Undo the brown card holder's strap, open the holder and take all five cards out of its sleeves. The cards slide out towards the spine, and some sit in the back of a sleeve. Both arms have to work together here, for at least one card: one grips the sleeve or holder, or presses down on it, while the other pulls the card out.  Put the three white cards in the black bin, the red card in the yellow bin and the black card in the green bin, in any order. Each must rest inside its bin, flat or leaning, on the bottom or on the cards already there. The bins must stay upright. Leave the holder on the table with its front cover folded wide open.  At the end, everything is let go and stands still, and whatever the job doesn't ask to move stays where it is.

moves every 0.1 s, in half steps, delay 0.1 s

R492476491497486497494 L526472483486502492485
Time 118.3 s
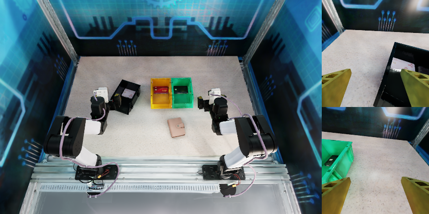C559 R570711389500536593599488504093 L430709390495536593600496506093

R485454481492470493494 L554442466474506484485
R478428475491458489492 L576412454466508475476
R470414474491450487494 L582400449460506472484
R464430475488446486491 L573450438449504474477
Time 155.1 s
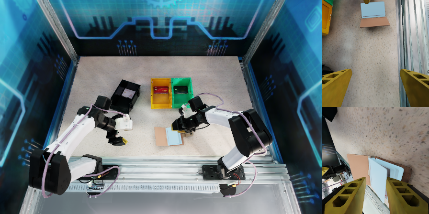C559 R519724342430571492571570509035 L462708332557582502504500400091

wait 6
R492494498499500498504
R482488497
R472480496
R467474499501502496500
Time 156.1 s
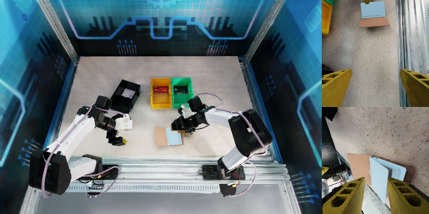C559 R518724341431571491571570509038 L462708332557582502504500400091

R460460503505504485500
R453448509508504473500
R448444514511504464500
R451448519513508458500
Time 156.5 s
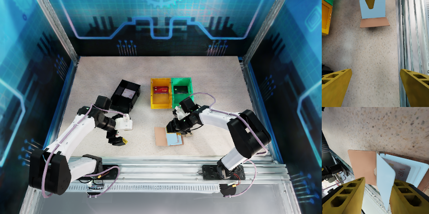C559 R512722338439578489578562511038 L462708332557582502504500400091

R458468515510510453500
R462490508506512445500
R463512506504512445500
R459520504506512445500
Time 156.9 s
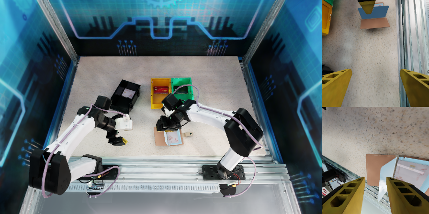C559 R501718339460592494590540515038 L462708332557582502504500400091

R479512508505512462500
R497502512505510476500
R539486509503510497485 L527508502500498500500
R562474510501508511485 L553514505
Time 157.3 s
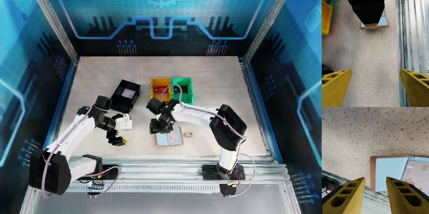C559 R497721337474596495595527515035 L463708332557582502504499400091

R579464509500508521491 L571520508500494500500
R574458512502504534487 L577528515498488499500
R556460508503498545487 L578536519496484501500
R541472504503492547494 L570536519498482501500
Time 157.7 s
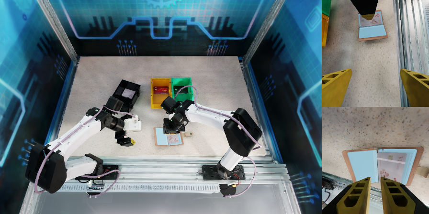C559 R513721337471595494595530507014 L474709332558582501501500400091

R537478503504490549489 L573536522499482502500
R534478504507490554489 L577534523500482500500
R530478505507490552500 L572532524500484500500
R507472511510488543500 L577528527502484499500
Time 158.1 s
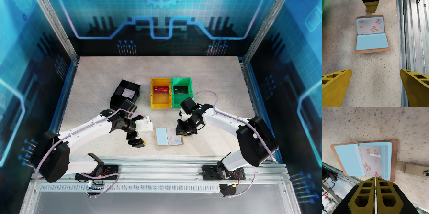C559 R527722334453588491588547502000 L487715331556583500504497400091

R483468514513486533500 L582518533505484497500
R473466515513488525500 L586512534507486496500
R480470513511492520500 L565502534510488495500
R484472512509494517500 L555500531510488495500
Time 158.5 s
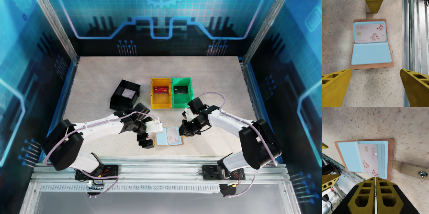C559 R526722335447584491584553505000 L496719332554584500507496400091

R484474512510496515500 L548502527507490496500
R488478513509498513500 L549504525506492495500
R491484510506498508500 L546504522506492495500
R496492507 L538502520506492495500
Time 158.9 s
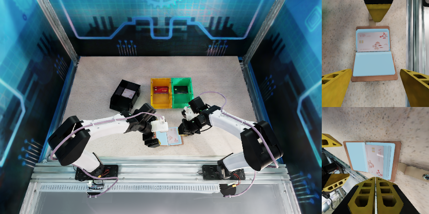C559 R525719335443582492581558509000 L502720334555584503510496401091

R497496503 L536502519507494496500
R499498504 L534502519507494496500
R499498504 L534502519507494496500
R499498504 L534502519506496495500
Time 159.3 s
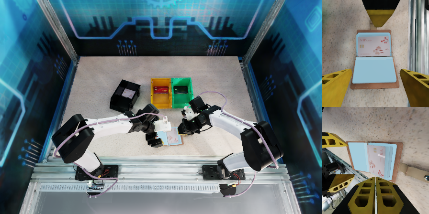C559 R525719336442581492580559510000 L505721334555584504512497401091

R499498504 L530500517506496495500
R499498504 L524500518505496497500
R499498504 L519500514505496497500
R499498504 L517500513505496497500
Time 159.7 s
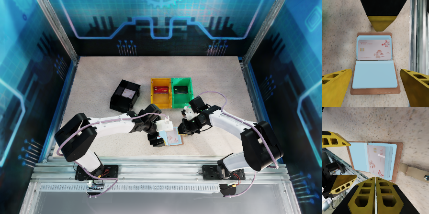C559 R525719336442581492580559510000 L507721335555583504512497401091

R499498504 L515502513505498497500
R499498504 L515502513505498497500
L514500510505498497500
L510498507
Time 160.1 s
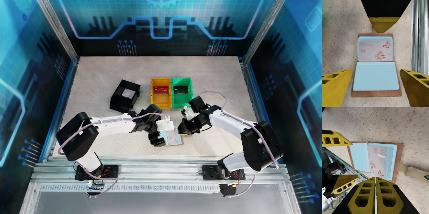C559 R524718336441581493580559510000 L508721336555583505513498401091

L507496506
L503498503
hold
hold
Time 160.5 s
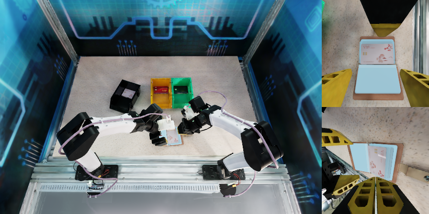C559 R524718336441581493580559510000 L509721337556582507514499401091

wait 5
R499520502 L507512498
R497540503 L517522499502498499500
R498554501 L525530499
R499562496 L527528502506498495500
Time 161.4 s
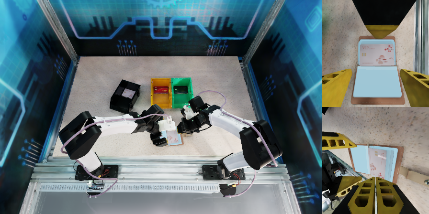C559 R523720338441580494580560511000 L511723336556583507513499401091

R503554488497498497500 L520522504504498495500
R501548490 L510512503
R501542490 L502508501
R503542484 L497508497
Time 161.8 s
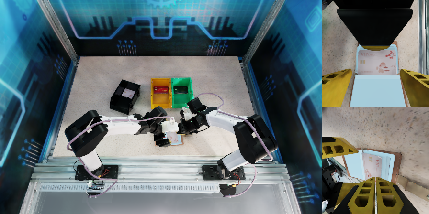C559 R523725339441580494579560511000 L515725337558581509514501401091

R505540483 L493510496
R508532481 L491510495
R508528481495500496500 L492510493
R512528481495500496500 L492512493
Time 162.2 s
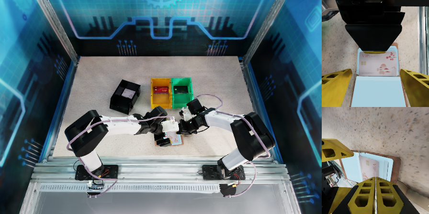C559 R522727340440580495579560512000 L515725337558581509514501401091

R518532480493500496500 L492510493
R523534480493500496500 L495506496
R523534478493498496500 L496502499
R521534477493498494500
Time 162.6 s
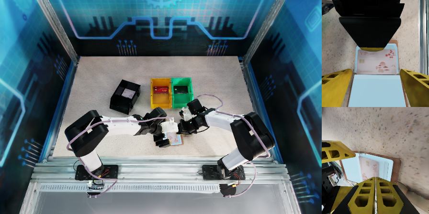C559 R522727340439579495578561512000 L514726337558581509514501401091

R520534475492498493500
R520534475492498491500
R520534475492498491500
R520534475492498491500
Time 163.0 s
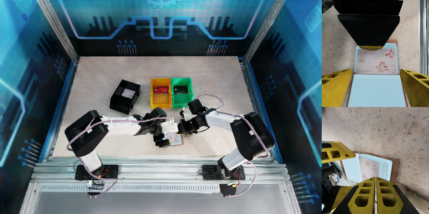C559 R523727340439579496578561512000 L514726337557581509514501401091

R520532475492498491500
R520532475492498491500
R520532475491498489500
R520532475491500489500
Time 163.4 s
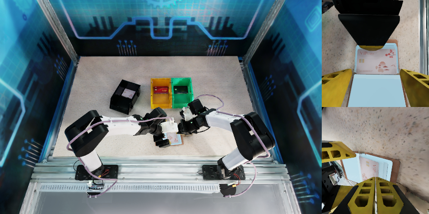C559 R523727340438578496577562513000 L514726337557581509514501401091

R520532475491500489500
R520532475491500489500 L500502500
R520532475491500489500 L500506500499500502500
R520532475491500489500 L500506500
R520532475491500489500 L500504500
R520532475491500489500 L500508500
R520532475491500489500 L498512499499500504500
R520532475491500489500 L498514499
R520532475491500489500 L498518499496500505500
R520532475491500489500 L498516499
R520532475491500489500 L498512499
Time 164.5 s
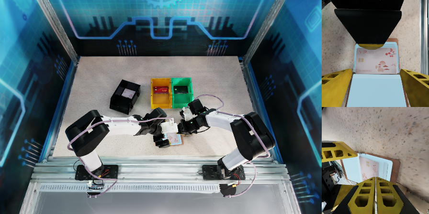C559 R523727340438578496577562513000 L513728336556582508514500401091

R520532475491500489500 L500506500
R520532475491500489500 L500506500
R520532475491500489500 L500506500
R520532475491500489500 L500506500
R520532475491500489500 L500504500
R520532475491500489500
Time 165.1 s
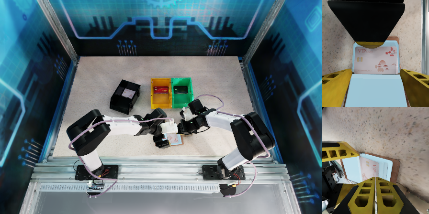C559 R523727340438578496577562513000 L513729336556583508514500401091

R520532475491500489500
R520532475491500489500 L502500501500500500488
R520532475491500489500 L502500501500500500488
R520532475491500489500 L502500501500500500493
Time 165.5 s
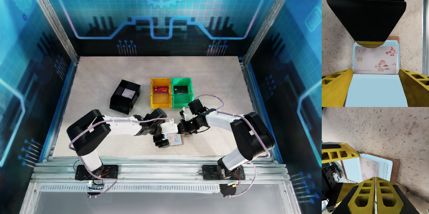C559 R523727340438578496577562513000 L513729336556583508515500401085

R518532474491500489500 L502500501500500500495
R518530474491500489500 L502500501500500500495
R518530474491500489500 L502500501500500500495
R518530474491500489500 L502500501500500500505
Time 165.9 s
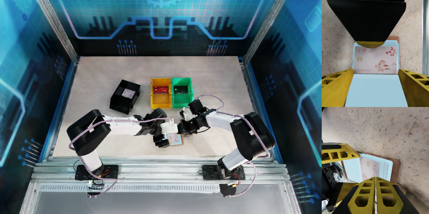C559 R522728340437578496577563513000 L513729336556583508515500401084

R520530475491500489500
R520530475491500489500
R520530475489500488500
R518530474489498488500
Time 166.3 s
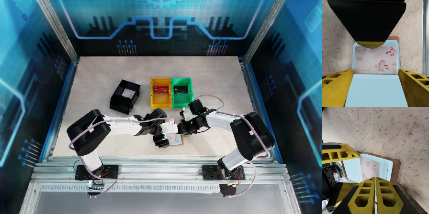C559 R522728340437578496577563513000 L513729336556583508515500401084

R518530474489500488500
R518530474491500489500
R518530476491500489500
R518530474491500489500
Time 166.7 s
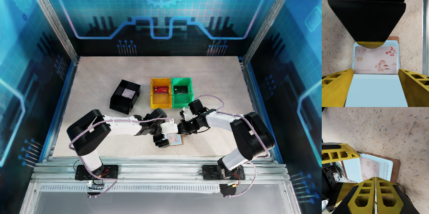C559 R522728340437577496576563513000 L513729336556583508515500401084

R520530475489500488500
R520530475489500488500
R524534474489500488500 L498498499501500496500
R528538475491500489500 L498498499500500492500
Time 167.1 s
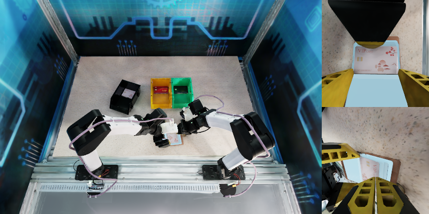C559 R522728340437577496576563513000 L513729336556583508515500401084

R534542477491498487500 L496498499500500492500
R538544478492500485500 L494496498501500490500
R536544477491500483500 L491496495501500490500
R536544477491500481500 L485496495501500490500
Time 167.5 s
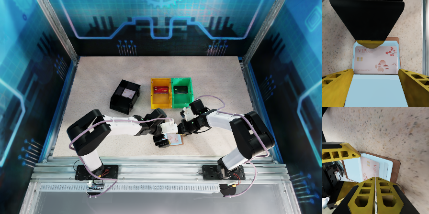C559 R523728340434575495574566514000 L513729336557582508514500401084

R536544477491502481500 L479494494500500492500
R536544477492502479500 L473494492
R534544477492502479500 L463494491
R534544477492502479500 L455494491
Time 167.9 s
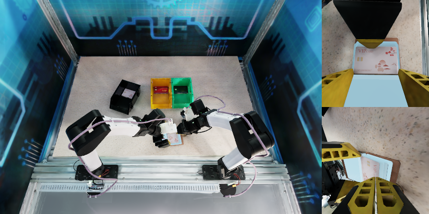C559 R523728340433574495573567514000 L513729336560579509515500401084

R536544477492502479500 L445494488
R536544477492502479500 L439494486
R536546477492502477500 L431496486
R536546477490504476500 L427496485
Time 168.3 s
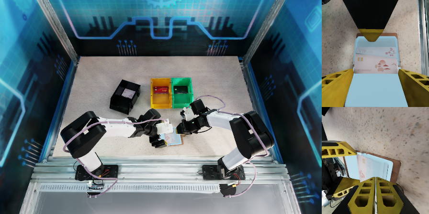C559 R522727340433574494573567515000 L509728336561579509514500401084

R538546478490504476500 L441498487
R538546476490504476500 L444498485498500506500
R530534476491502481500 L448498485
R526530474491502483500 L446498484
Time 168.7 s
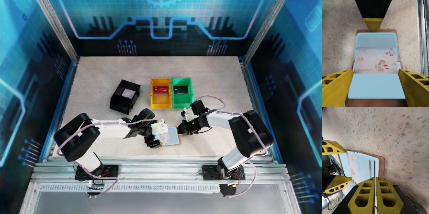C559 R524730340435576495575565514000 L503728336562578509514500401084

R526530474491502483500 L450500485496500505500
R526530474491502483500 L456498485496500507500
R524528474490500485500 L459496484496500507500
R524528474490500485500 L461490484498498508500
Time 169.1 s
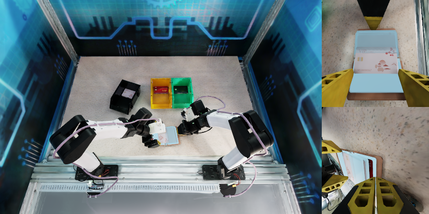C559 R524730340435576495575564514000 L501726336562578509513500401084

R524528476490500485500 L458488486496498507500
R524528476490500485500 L460488486496498507500
R522526475490500485500 L464490487496498505500
R522526475490500485500 L468492488
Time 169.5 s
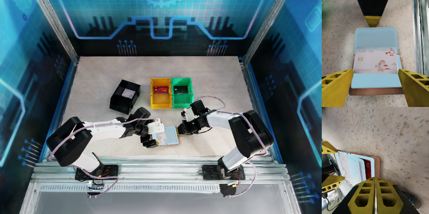C559 R524730340436577496575564514000 L499725335561578508513500401084

R522526475490500485500 L472494490
R522526475490500485500 L474496490
R522526475490500485500 L474496490
R522526475490500485500 L474496490
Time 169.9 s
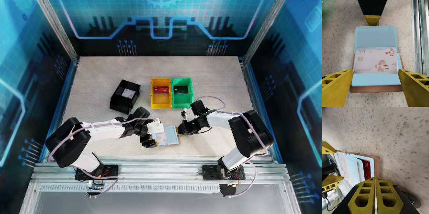C559 R524730340436577496575564514000 L498724335561579508513500401084

R522526475490500485500 L478498491
R522526475490500485500 L490498493
R522526475490502485500 L501500496
R522526475490502485500 L505500497
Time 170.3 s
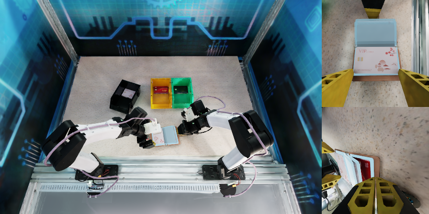C559 R524730340436577496575564514000 L494724334559580508515499401084

R524526476490502485500 L506498500
R524526476490502485500 L506498502
R522526475490502485500 L506496502
R522526475490500485500 L506496502
R522526475490500485500 L506496502
R524526476490502485500 L505496504
R522526475490500485500 L505496504
R522526475490500485500 L505498504
R522526475490500485500 L503498503
R522526475490500485500
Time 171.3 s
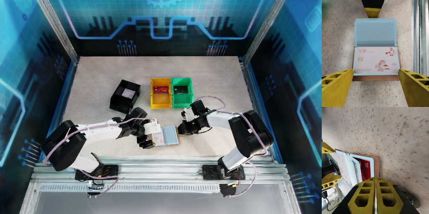C559 R524730340436577496575564514000 L494724334559580508515499401084

R522526475490500485500
R522526475490500485500
R522526475490500485500
R515496484490500485500 L475468520512506503500
R510468495490500485500 L451436540525514507500
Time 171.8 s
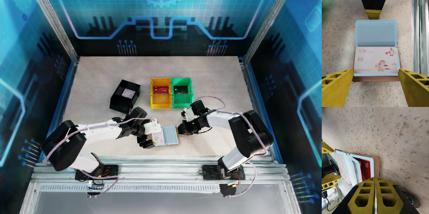C559 R524730340436577495576564514000 L494724334560580509514500401084

R506432500491500489500 L432408555534518512500
R499402504493500496500 L428392560538524513500
R485408510498498514535 L429412548533526516500
R474428511499496525535 L427440535525524520500
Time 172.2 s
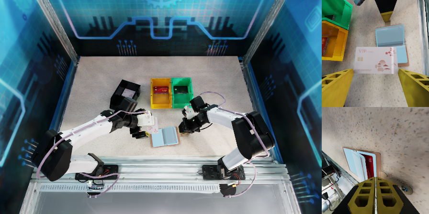C559 R526724341442581493580559510006 L486710345559577522510520402084

R473456507495496532522 L433458522520524518500
R474462505495496530500 L434462524518524516500
R475466505499496525500 L436458533521524513500
R476468503500494521500 L439458536522524511500
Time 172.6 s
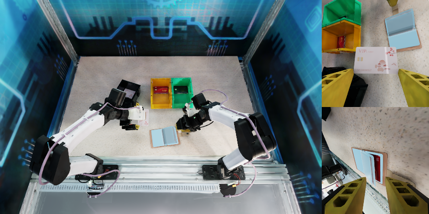C559 R525721342437577491577564508034 L473703354554579529499534406084

R478470504501494517500 L441466537524524509500
R480470504501496517500 L439474538522524509500
R481470507502496515500 L438482540522524509500
R483472508502496513500 L439482544521524508500
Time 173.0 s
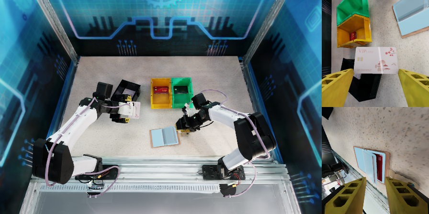C559 R524720341435575490575566509034 L463699361553577536492547412084

R485476508503498511500 L440484547521526508500
R490484505502500507500 L440484547521526508500
R497492503 L447488553521526508500
R499494504 L455494560519526508500
